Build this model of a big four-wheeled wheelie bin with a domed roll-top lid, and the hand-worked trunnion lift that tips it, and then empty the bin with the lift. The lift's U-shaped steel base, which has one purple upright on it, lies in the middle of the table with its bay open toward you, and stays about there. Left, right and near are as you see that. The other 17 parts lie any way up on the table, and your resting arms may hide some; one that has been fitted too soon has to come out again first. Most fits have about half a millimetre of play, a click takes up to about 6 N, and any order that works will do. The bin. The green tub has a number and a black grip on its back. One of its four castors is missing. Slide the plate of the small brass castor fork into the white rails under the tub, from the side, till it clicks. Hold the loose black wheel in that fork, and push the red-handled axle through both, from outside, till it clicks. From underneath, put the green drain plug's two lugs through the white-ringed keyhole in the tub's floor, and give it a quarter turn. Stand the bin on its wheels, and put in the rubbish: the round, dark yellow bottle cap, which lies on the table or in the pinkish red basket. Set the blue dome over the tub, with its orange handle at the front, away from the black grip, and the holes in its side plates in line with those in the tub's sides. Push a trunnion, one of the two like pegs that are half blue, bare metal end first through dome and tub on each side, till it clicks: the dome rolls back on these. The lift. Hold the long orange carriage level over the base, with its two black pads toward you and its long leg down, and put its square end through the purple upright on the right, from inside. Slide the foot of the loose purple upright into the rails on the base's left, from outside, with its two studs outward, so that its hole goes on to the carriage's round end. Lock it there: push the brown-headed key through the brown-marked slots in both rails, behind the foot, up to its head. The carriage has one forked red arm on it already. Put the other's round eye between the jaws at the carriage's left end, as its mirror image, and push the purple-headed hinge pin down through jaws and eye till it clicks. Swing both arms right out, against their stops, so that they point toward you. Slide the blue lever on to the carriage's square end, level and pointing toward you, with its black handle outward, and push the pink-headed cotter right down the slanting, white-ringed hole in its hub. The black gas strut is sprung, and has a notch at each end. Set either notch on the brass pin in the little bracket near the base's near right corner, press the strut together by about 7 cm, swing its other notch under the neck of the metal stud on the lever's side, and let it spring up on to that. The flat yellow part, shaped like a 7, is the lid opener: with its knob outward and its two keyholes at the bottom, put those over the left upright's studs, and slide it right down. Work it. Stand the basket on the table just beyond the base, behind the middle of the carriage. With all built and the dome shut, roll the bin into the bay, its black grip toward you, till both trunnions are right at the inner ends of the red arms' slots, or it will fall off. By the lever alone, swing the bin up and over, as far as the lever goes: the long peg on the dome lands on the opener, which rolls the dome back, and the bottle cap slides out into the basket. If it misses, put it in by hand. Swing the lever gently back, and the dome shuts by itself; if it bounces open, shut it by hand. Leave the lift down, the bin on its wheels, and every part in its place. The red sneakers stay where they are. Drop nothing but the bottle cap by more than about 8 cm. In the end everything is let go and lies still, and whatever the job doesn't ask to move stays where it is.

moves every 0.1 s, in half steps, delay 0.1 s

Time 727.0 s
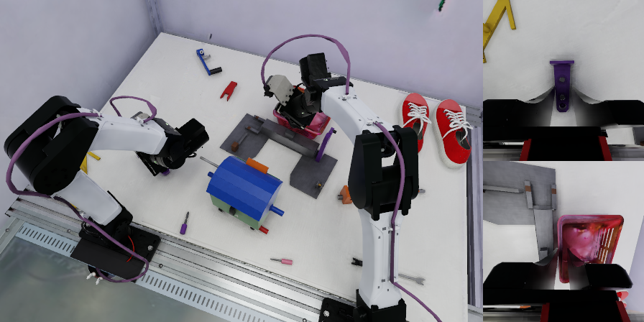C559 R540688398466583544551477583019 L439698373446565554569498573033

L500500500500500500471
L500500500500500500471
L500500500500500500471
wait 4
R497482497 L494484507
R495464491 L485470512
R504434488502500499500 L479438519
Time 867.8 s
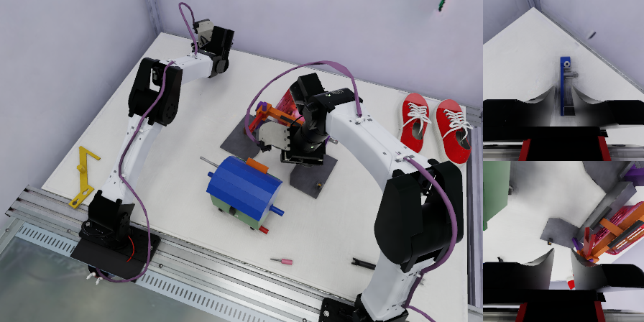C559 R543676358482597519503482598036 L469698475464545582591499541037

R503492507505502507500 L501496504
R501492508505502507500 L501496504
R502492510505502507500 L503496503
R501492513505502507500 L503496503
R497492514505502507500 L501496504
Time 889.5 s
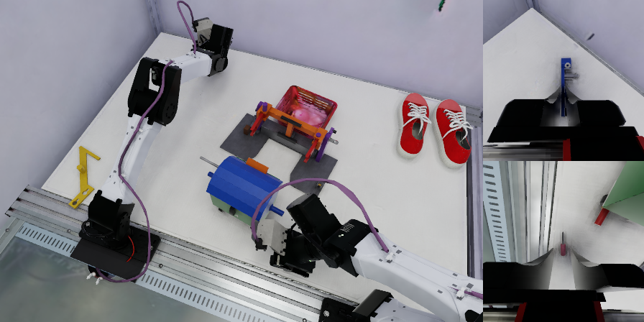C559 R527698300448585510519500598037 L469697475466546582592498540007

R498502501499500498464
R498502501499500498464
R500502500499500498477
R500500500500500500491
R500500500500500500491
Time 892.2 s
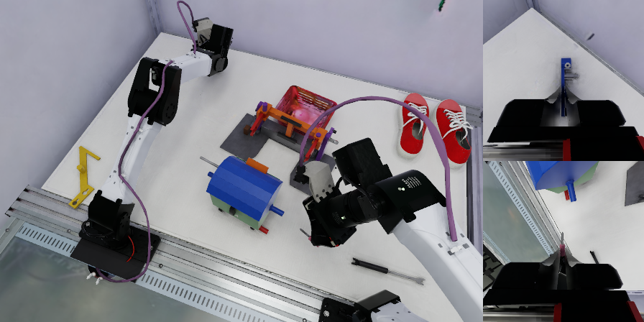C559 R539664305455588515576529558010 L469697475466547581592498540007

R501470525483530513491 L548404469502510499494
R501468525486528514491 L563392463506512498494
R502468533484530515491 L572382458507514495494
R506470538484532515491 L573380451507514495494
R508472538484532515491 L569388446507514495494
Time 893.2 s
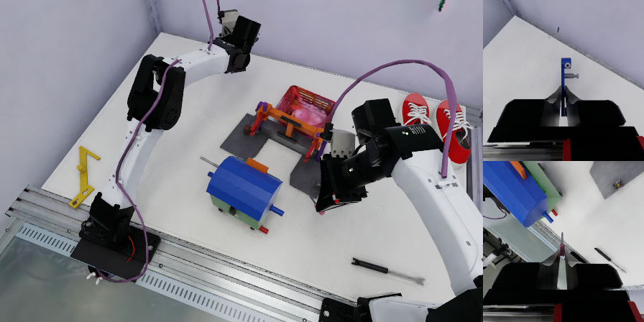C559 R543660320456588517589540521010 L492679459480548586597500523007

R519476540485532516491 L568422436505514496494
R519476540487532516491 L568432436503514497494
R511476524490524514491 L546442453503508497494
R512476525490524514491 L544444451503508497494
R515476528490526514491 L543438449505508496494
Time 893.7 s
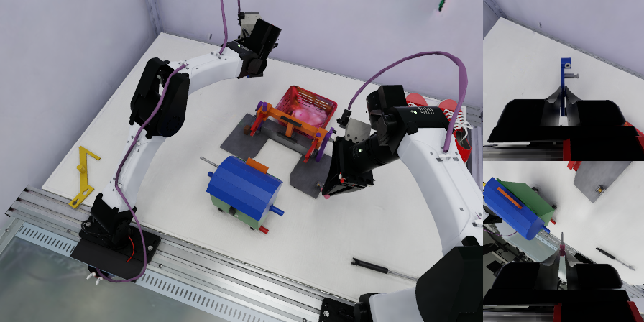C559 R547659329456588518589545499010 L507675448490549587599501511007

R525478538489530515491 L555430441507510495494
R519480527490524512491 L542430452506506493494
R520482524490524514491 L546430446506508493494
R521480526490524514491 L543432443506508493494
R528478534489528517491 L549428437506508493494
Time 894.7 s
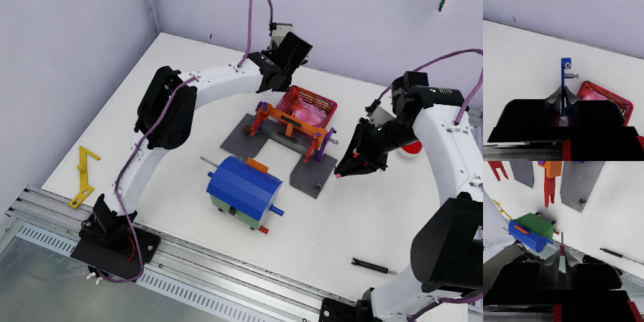C559 R558659342456587521581549467010 L527669429506549587600501493007

R530486523491524516491 L527434443507504495494
R530484523491524516491 L527432441507504495494
R540482532491530516491 L533430430508506493494
R530484523493524515491 L522428445508504493494
R531486520493524515491 L524426440507504491494
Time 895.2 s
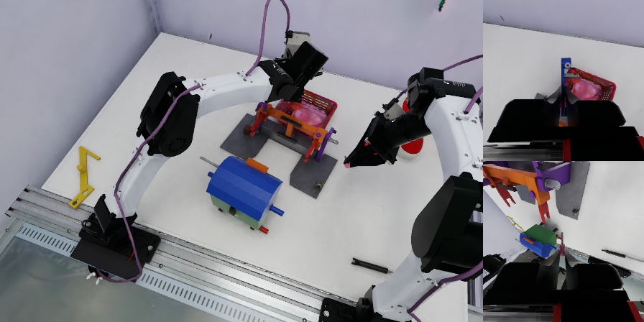C559 R565661348456587523573549453010 L536667418513550586599501485007

R534484521491526516491 L522428438508504493494
R545486528492530518491 L524434427506506493494
R536486521493524515491 L512438446507502495494
R534488515493522515491 L514436437506504493494
R529484515493522515491 L514436435506504493494
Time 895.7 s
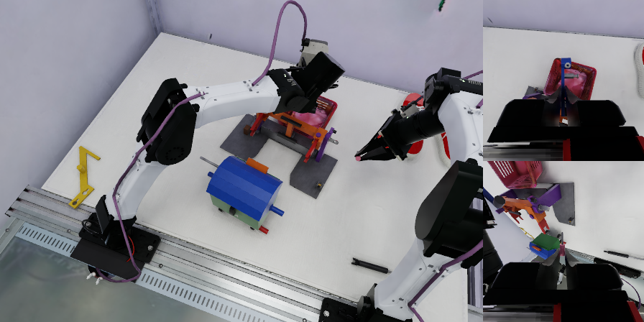C559 R573663353456586525563549440010 L544663406521549585597500476007

R535484519494524517491 L517434425506506493494
R528486513495520515491 L508438443506502493494
R529488508495518515491 L510438436506504493494
R524486508497516514491 L506440436507504495494
R528484511497518514491 L509438424507506495494
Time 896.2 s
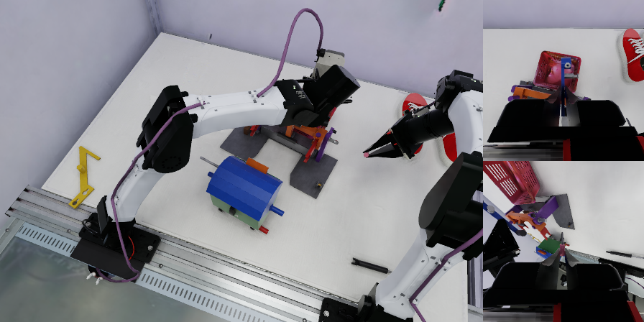C559 R579664356456586526553548430010 L551660393529549582594500467007

R522482507497516514491 L500440442506502493494
R521484505496514512491 L506448436506506493494
R519482504499514513491 L508458437504506494494
R519482504499514513491 L515466428504508494494
R520484503499514513491 L520470424505510492494
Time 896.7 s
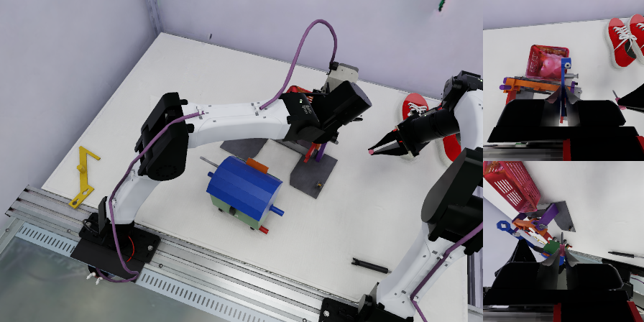C559 R583665358455585527546548425010 L556659379536549580591501458007

R519484504498512511491 L523478414505512492494
R514482503500510511491 L523482414505512492494
R508480499500506511491 L516466447507506489494
R506480498502506510491 L516466453506504487494
R506480498502506510491 L516478451506506487494
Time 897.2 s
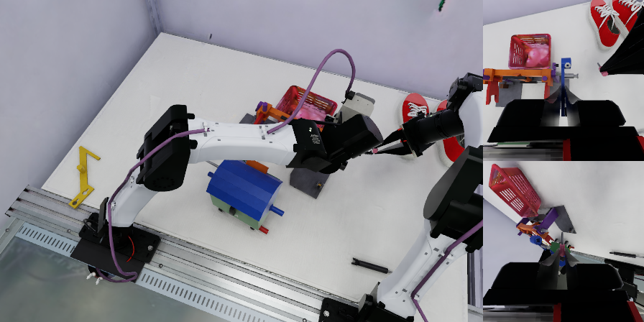C559 R586666359456585528542547423010 L561663363545550574585502447007

R506480498502506510491 L512484457504504488494
R504480499502506510491 L508500471505500490494
R503480497502504510491 L509500484504498488494
R503480497501504508491 L506502498505494485494
R503480497503502507491 L500508506504494488494
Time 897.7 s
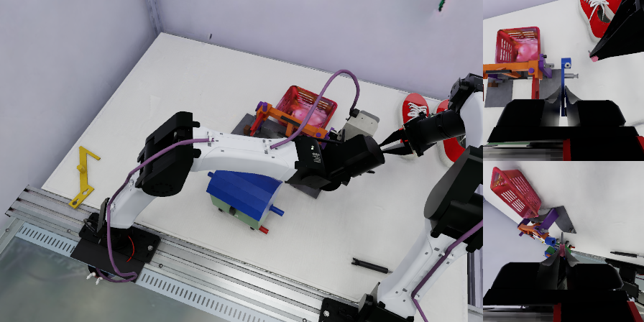C559 R586666359455585528541547422011 L563669357548549572583502444007

R503480497503504507491 L499506509505494490494
R503480497503502507491 L501498508505494490494
R503480497501502508491 L501492508505494490494
R503480497503502507491 L498490511505494490494
R502480495503502507491 L494494513503494492494
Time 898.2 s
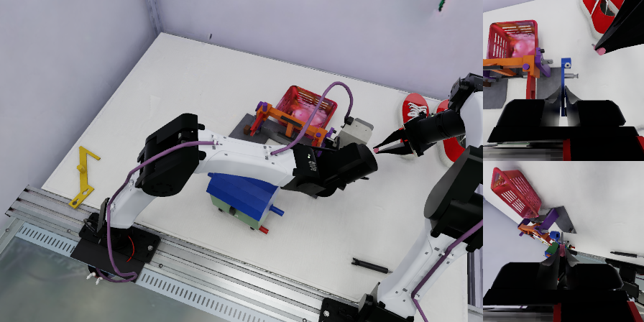C559 R586666360455585528541547422011 L563674357549548573583500444007

R502480495503502507491 L492494514503494492494
R502480495503502507491 L493488511503494492494
R502480495503502507491 L495482510503494492494
R502480495503502507491 L497476510503494492494
R502480493503502507491 L500472511503494492494
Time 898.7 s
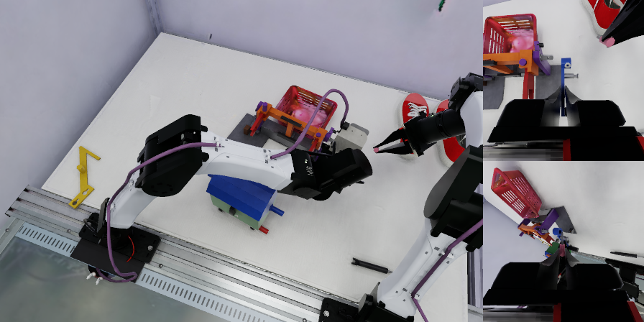C559 R586666360455585528541547422011 L562678357549549573583501444007

R500482496503502507491 L497472510503494492494
R499484496502502506491 L497474510503494492494
R495486498 L497474510503494492494
R497486499 L497474510504494494494
R497488499 L497472510504494494494
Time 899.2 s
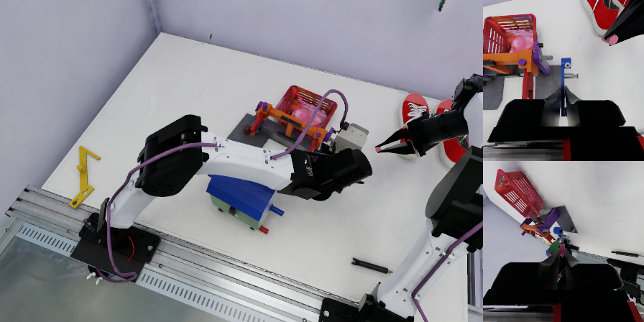C559 R587665360454584529539548421011 L562678357549548573583500444007

R497488499 L497472510504494494494
R497488499 L497472510504494494494
R497488499 L497472510504494494494
R497488499 L497472510504494494494
R497488499 L497472510504494494494
R497488499 L497472510504494494494
R497490499 L497474510504496494494
R499492498 L498474507502496493494
R499494498 L500476504502498493494
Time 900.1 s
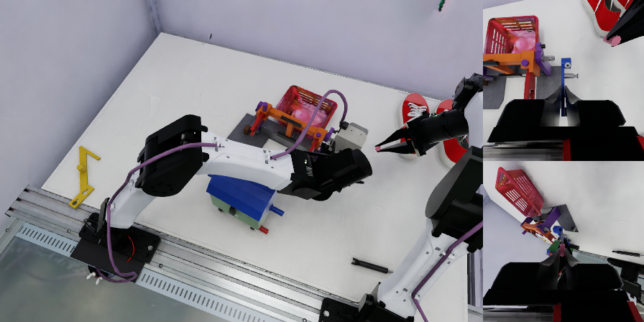C559 R587664360453583529538549422011 L562677358548547574584500445007

R502494499 L500480504
R502494499 L499482503
R502494499 L499486503
R500496500 L499488503
L497488503
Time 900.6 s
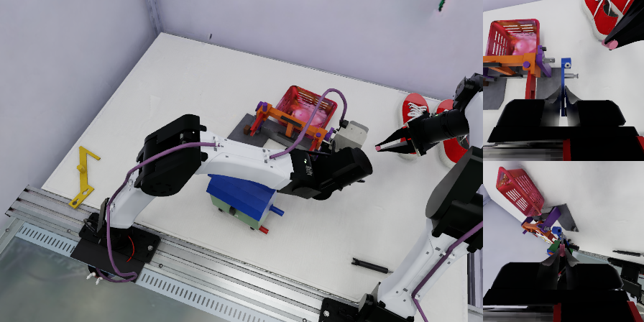C559 R587664360453583529538549422011 L562676358548546574584500446007

L499488503
L499488503
L498488501
L499488503
L497488503
L496488506497500499494
L495488508
L493488511496500500494
L492488514
L493488509494500500494
L494488507494502500494
L496490501492504501494
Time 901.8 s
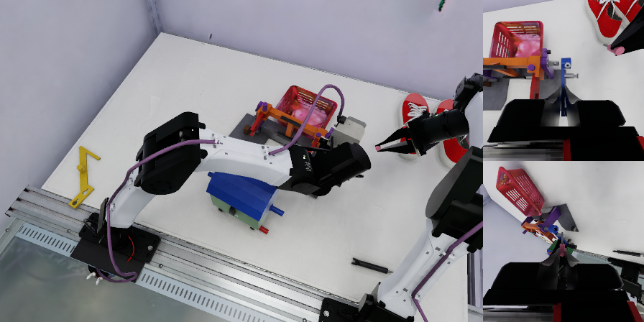C559 R587664360453583529538549422011 L561676361547546576585500448007

L499490498494504500494
L500488496494504500494
L502486495493504498494
L502486495493504498494
L502486495495504498494
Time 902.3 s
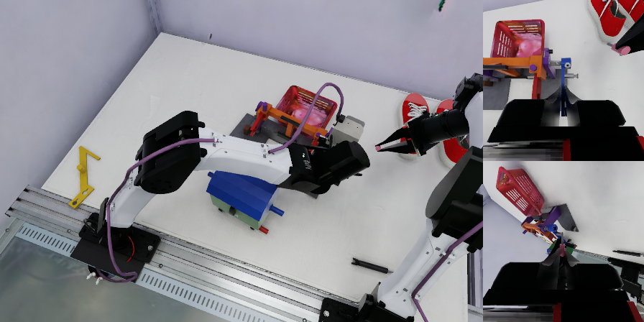C559 R587664360453583529538549422011 L560676361546547575585500447007

L502486495495504498494
L502486495495504498494
L502486495495504498494
L502486495495504498494
L502486495495504498494
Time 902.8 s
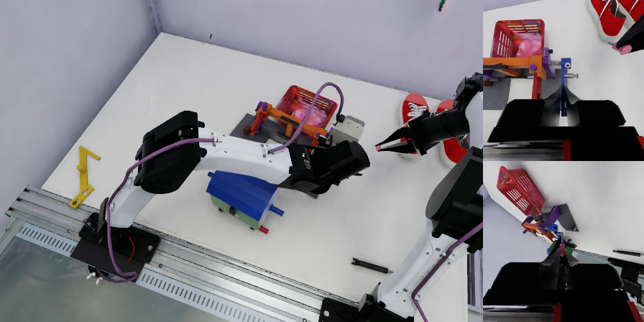C559 R587664360453583530538549422011 L560676361547547575585500447007

L503490497
L506494498
L506500498
L506500498
L506498498
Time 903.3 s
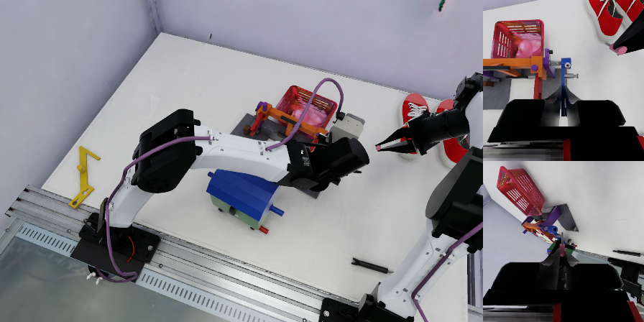C559 R587664360453583530538550422011 L560674361548548574584499446007

L506498500
L506498500
L506498500
L506498500
L506498500
L506498500
L506498500
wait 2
L500508500
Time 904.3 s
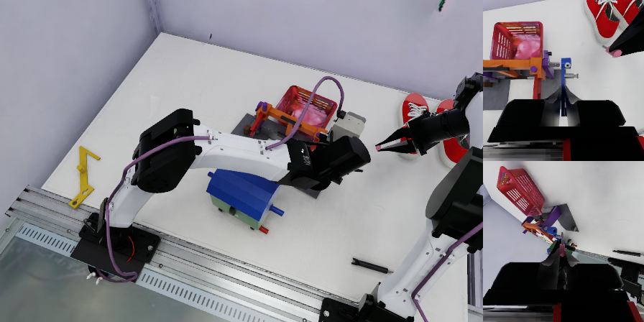C559 R587664360453583530538550422011 L561673361548548573584498446007

L498508501
L500508500
L498508501
L496510501
L496510501
L494510502
L496510501
L496510500
L496510500
L496510500
L496510500
L496510500
L496510500
L496510500
L496510500
L496510500
L496510500
L497506499
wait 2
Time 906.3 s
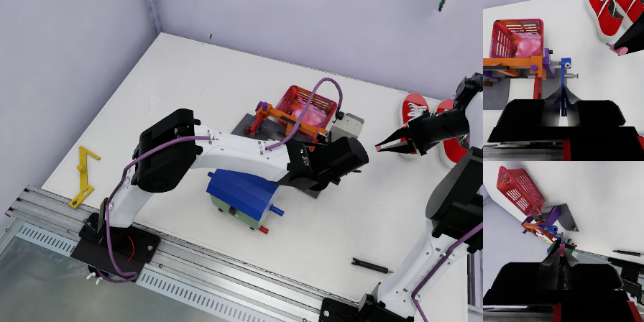C559 R587664359453583530538549422011 L560675361548549573584498446007

hold
hold
L501498502
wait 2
L497500503
L495500504
L491500505
L489498506501498502494
L489496506
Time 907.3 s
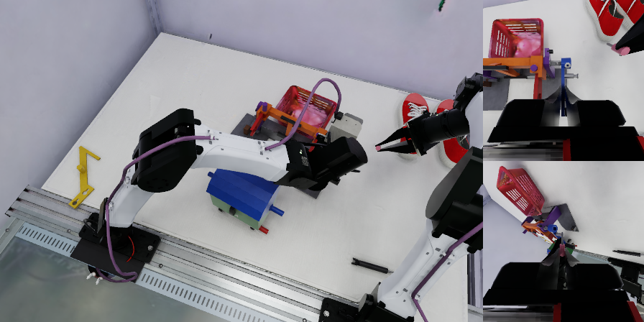C559 R587664359453583530538549422011 L560675361548548573584497446007

L488496509
L486498509
L485496510
L485498510
L486500509
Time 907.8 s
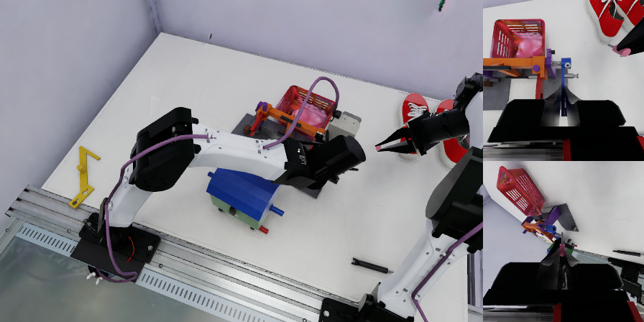C559 R587664359453583530538549422011 L558675362548548573584497447007

L489500506
L493500505
L493500505
L493500505
L493500505
L493500505
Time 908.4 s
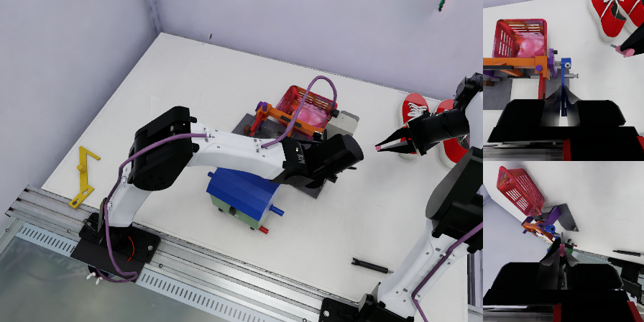C559 R587664359453583530538549422011 L558675362548548573585497447007

L495500504
L495500504
L496500501
L496500501
L496500501
L496500501
L496500501
L496500501
L496500501
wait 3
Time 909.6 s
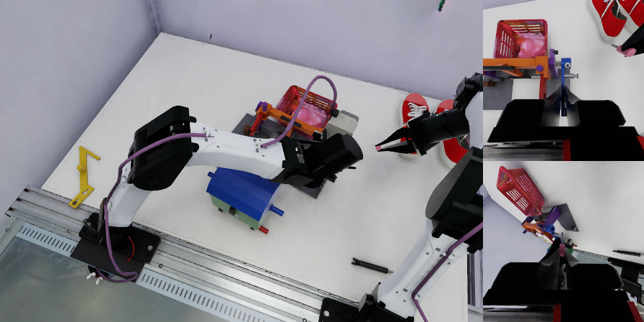C559 R587664359453583530538549422011 L557675363547548573585498447007

hold
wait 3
L497500503
L495498504
L493498505
L493498505
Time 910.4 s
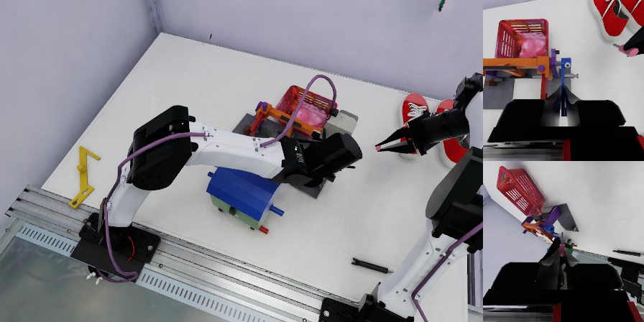C559 R587664359453583530538549422011 L556675363547549574585499447007

L495500504
L495500504
L497500503
L499500503
L501500502
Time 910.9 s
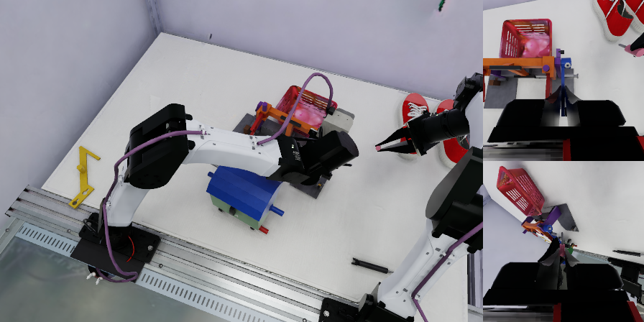C559 R587664359453583530538549422011 L555675364546549574585500447007

L499500503
hold
hold
hold
hold
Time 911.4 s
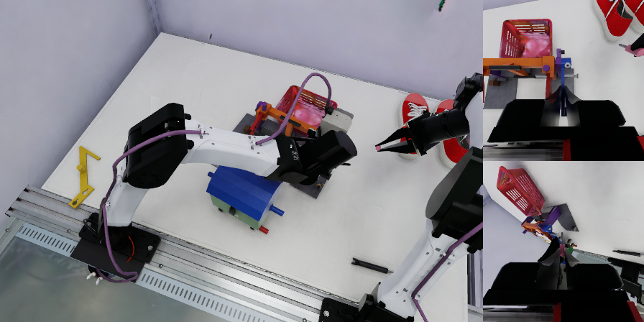C559 R587664359453583530538549422011 L554675364547549574585499447007

R492500501
R481500501
R465502503499498503491
R452498508
R434490517504494500491
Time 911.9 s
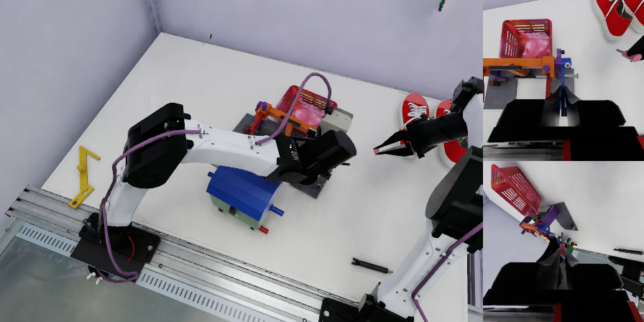C559 R584666358451583526536547419010 L554675364547549574585499447007

R422486521507494502491
R421484522507496502491
R427488521506498504491
R445488519507500502491
R455490521507500502491
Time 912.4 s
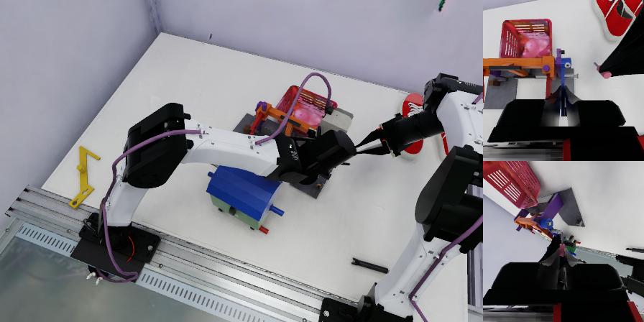C559 R570666359448582523539547421010 L554675364547549574585499447007

R461490521507502502491
R463488521509500501491
R470488516509500501491
R472488517508500499491
R477488517508500499491
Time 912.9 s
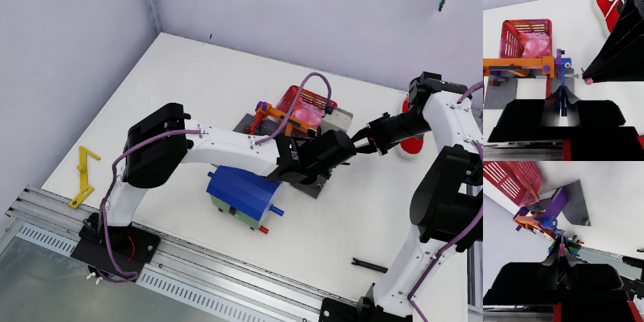C559 R565667361447582523538547420010 L554675365547549574585499447007

R475488518508500499491
R479490517508500499491
R479490517508500499491
R480490516508500499491
R480490516508500499491
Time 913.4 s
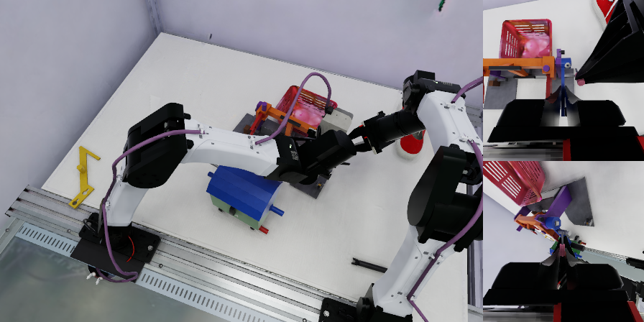C559 R563667362447582523538547420010 L554675365547549574585499447007

R482490513508500499491
R485490512508500499491
R489490511508500499491
R489486511508498499491
R491486510508498499491
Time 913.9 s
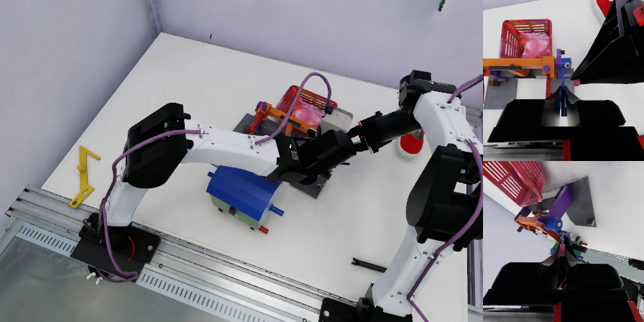C559 R562668363447582523537547420010 L554675365547549574585499447007

R490486508507498497491
R490486508508498499491
R490486508508498499491
R490486508508498499491
R490486508507498497491
R491486510508498499491
R490486508508498499491
R495488508507500497491
R495488508507500497491
R494488507506500498491
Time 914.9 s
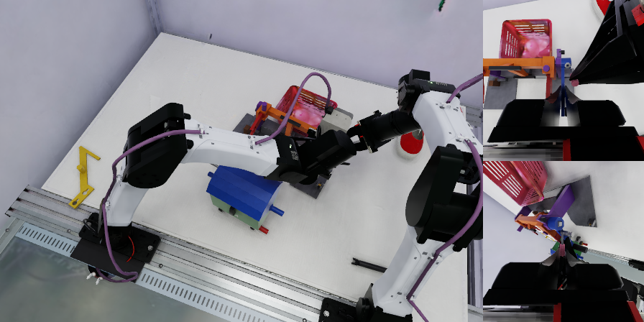C559 R561667363447582524538548421010 L554675365547549574585499447007

R494490507
R494492507
R496492506
R496492506
R496492506
R496492506
R496492506
R496492506
R498492505
R500494504
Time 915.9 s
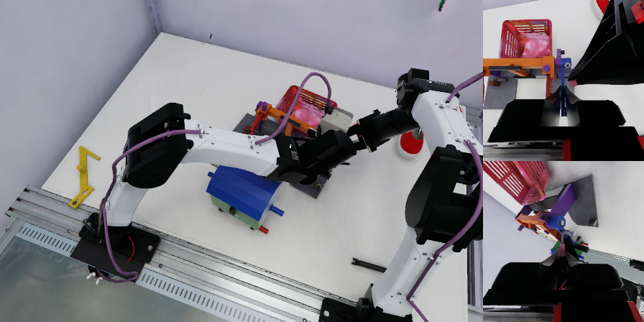C559 R560667363447581525538548421010 L554675365547549574585499447007

R501496504
R503498503
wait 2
R501502504
R502502506
R503502507
R502502510
R502502510
R502502510
R504504509
R504504509
R503504507
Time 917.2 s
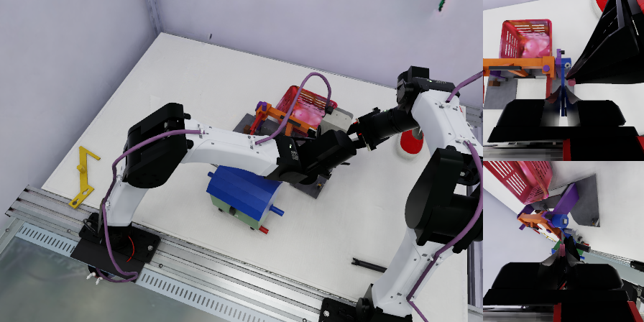C559 R560666364448581526538550422010 L554675365547549574585499447007

R502506506
R502506506
R504506505
R504506505
R504508505
R503508503
R503510503
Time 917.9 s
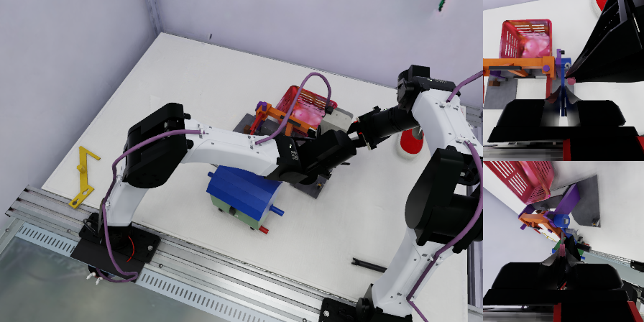C559 R560665364448581527538550422010 L554675365547549574585499447007

R503510503
R503508503
R503510503
R503508503
R503508503
R503510503
R503510503
R503508503
R503508503
R503510503
R503508503
R503508503
R503508503
R503508503
R503508503
R503510503
R503510501
R503512501
R503510501
R503510501
R503510501
R503510501
R503510501
R503508501
R502506499
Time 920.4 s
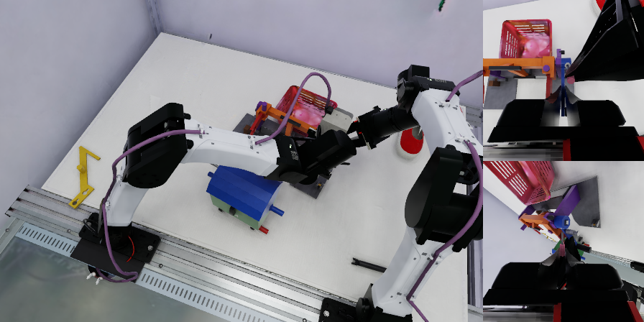C559 R560666365448581526538550422010 L554675365547549574585499447007

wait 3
R500502500
R500504500
hold
hold
R500504500
R501506502
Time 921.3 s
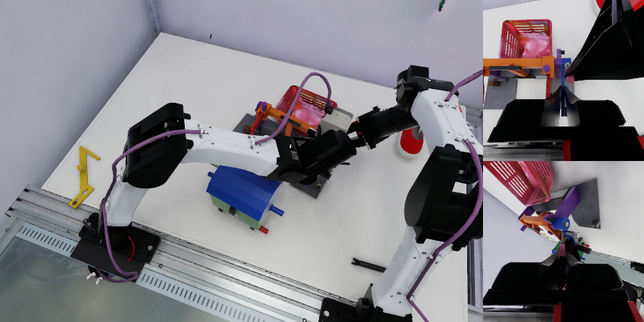C559 R560667365448581526538550422010 L554675365547549574585499447007

R503508503
R504510505
R505512507
R505510507
R507508508
R507506508
R507508508
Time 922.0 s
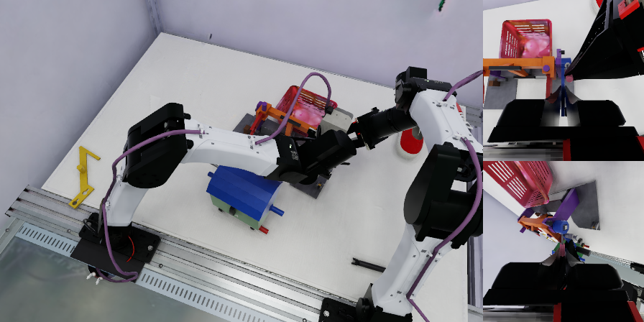C559 R560668366448581526538549422010 L554675365547549574585499447007

R507510508
R508510510
R509512512
R511514511
R509516514
R508512510
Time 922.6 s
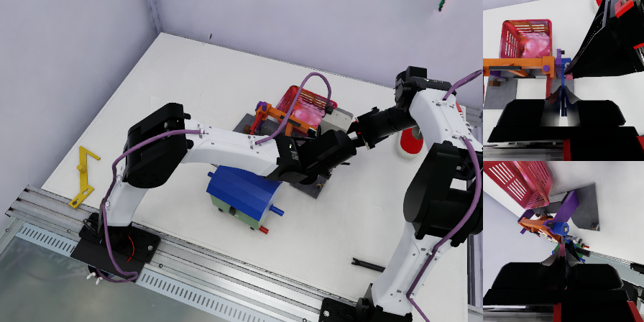C559 R561669367448582525538549421010 L554675365547549574585499447007

R507508506
R504506505
R504506505
R504506505
R504504505
R504506505
R504504505
R503502503
